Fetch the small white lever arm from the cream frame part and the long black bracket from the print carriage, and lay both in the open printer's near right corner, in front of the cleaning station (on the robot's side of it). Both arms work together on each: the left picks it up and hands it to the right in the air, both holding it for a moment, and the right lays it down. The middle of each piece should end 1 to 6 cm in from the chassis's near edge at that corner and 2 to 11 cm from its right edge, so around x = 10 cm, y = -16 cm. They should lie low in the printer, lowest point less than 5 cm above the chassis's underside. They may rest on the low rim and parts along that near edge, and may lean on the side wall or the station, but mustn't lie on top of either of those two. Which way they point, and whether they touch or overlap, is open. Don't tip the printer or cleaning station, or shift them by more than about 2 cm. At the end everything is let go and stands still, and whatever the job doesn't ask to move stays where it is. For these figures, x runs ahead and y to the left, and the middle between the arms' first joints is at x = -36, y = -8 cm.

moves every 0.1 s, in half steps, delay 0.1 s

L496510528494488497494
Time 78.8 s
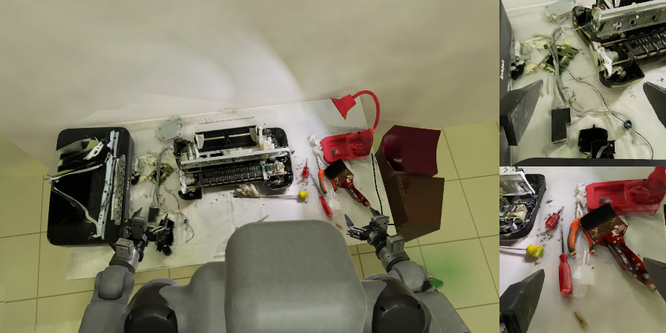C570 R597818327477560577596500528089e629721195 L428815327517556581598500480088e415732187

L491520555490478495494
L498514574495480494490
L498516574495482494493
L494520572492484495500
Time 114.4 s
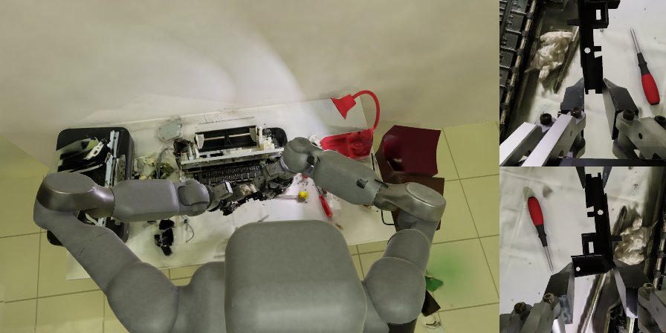C570 R516834343466593484456499590036e614740305 L498835337544588519534503406017e399709304

hold
L500498500502500500518
L500498500500500500518
L502498498500500498514
L500500502500500500505
hold
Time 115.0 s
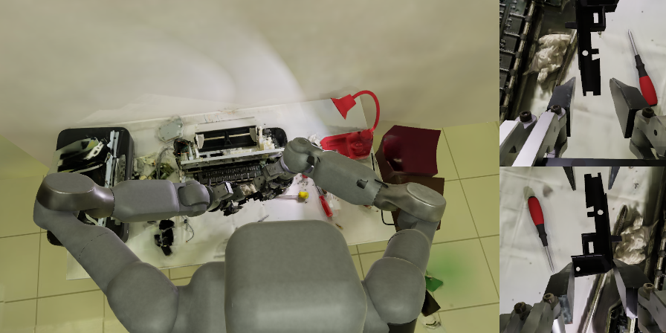C570 R516834343467593484456500590036e614740305 L499835337545587519534503406032e398709304

hold
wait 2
R523506518500500502490 L486496495
R545512536498502504490 L471492489
R545512534498506502490 L475494488
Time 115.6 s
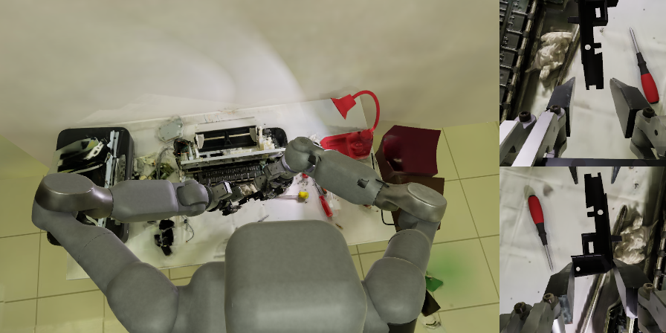C570 R520835345465592483456499590036e615739304 L496834337545587519534503406032e397708303

R545512534 L485494489
R547512538498502504490 L487492489
R560516547 L481492488
R547512538500506500490 L487494489
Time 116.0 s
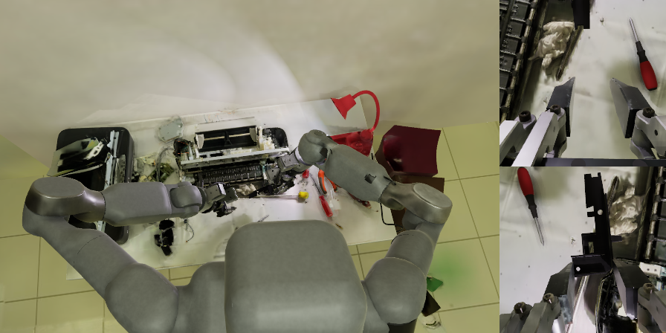C570 R529838352463591483458500591036e617738304 L492832335545587519534503406032e394706300

R541512536 L491492491
R549514540498502504490 L489490491
R560518547498504504490 L485490491
R539512533 L491494493
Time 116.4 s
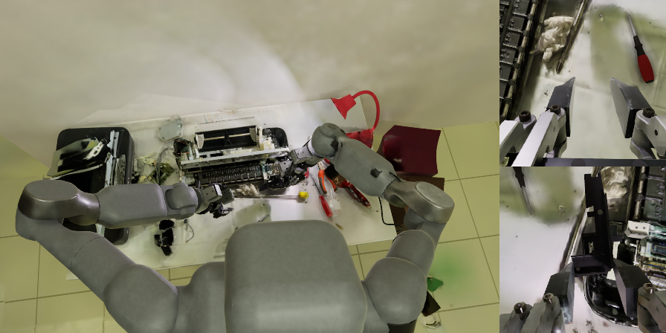C570 R539841360461590483460500592036e617737304 L490830334545587519534503406032e392704297

R526522522 L491490493e487498483
R522536522 L487486491e484494477
R519542516 L487486491
R508538505 L489486491
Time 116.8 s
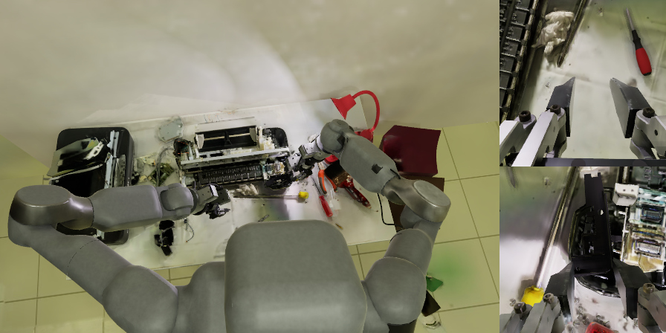C570 R544847364460590484461500592036e614738305 L487828333545587519534503406032e389703294

R498528496 L489486493
R500522496 L489488491
R500512498498502500514 L491490491
R500506498498502500511 L491492491
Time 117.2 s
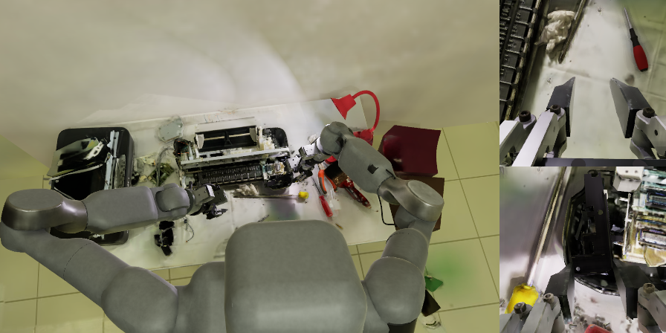C570 R544851364460590483461500592037e613740306 L485825332545587519534503406032e387701291

R504478500500500500508 L491494493
R510456503 L493496493
R509450507 L495496494
R503468508e510496495 L497498494
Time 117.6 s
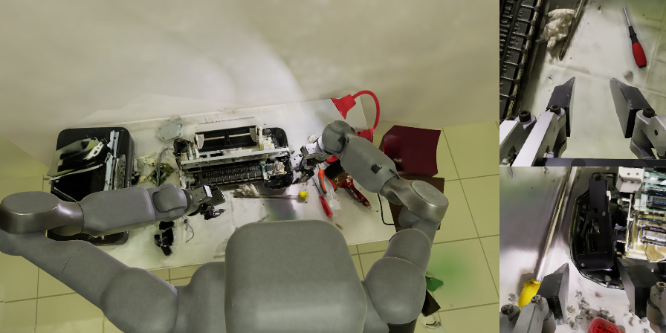C570 R546845364461590483462501592046e615738305 L484824331545587519534503406032e386700290

R502476504e508498495 L498500496
R502476502
R504474502 L498500496
R503476506
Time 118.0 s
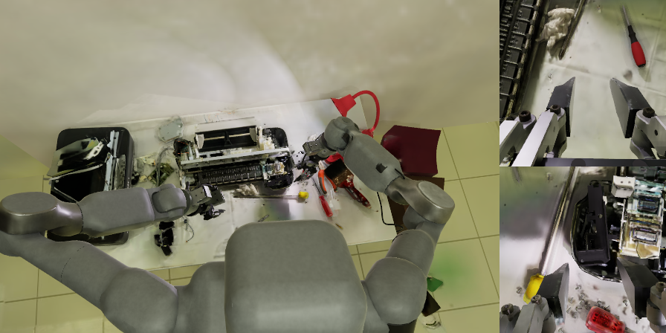C570 R547841364461590483461501592046e617737304 L484824331545587519534503406032e386700290

R502480504
R502482504
R502482504
R502482504
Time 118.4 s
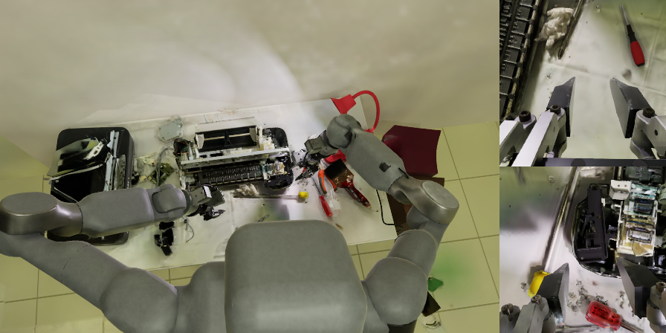C570 R547838365461590483461501592046e619736304 L484824331545587519534503406032e386700289

R500486504
R500492502
R498496502
hold
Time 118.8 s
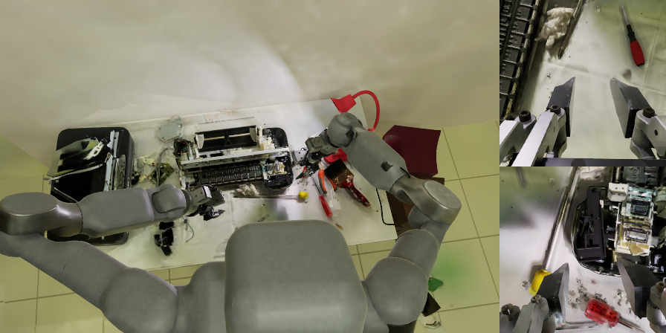C570 R547836365461590483461500592046e619735304 L484824331545587519534503406032e386700289

hold
hold
hold
hold
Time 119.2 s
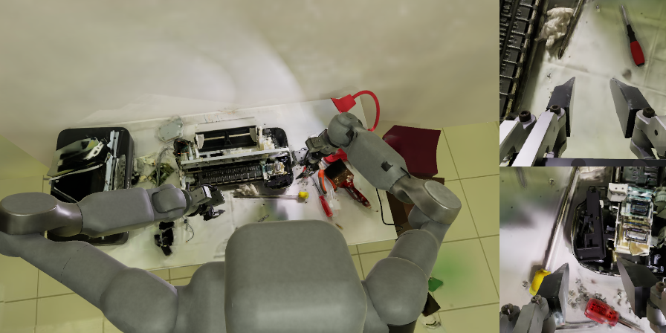C570 R547836365461590483461500592046e619735304 L484824331545587519534503406032e386700289

hold
hold
hold
hold
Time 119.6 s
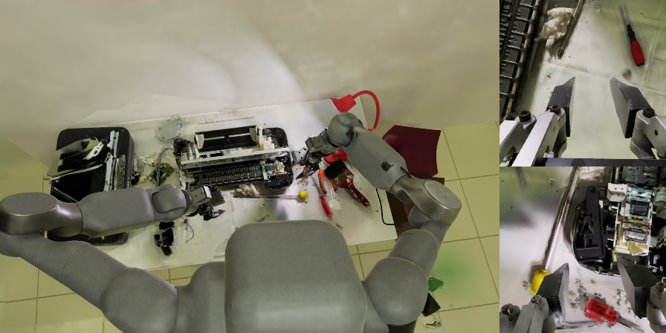C570 R547836365461590483461500592046e619735304 L484824331545587519534503406032e386700289

hold
hold
hold
hold
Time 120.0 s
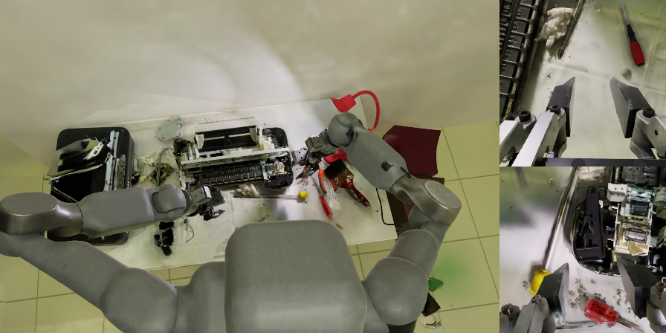C570 R547836365461590483461500592046e619735304 L484824331545587519534503406032e386700289

done
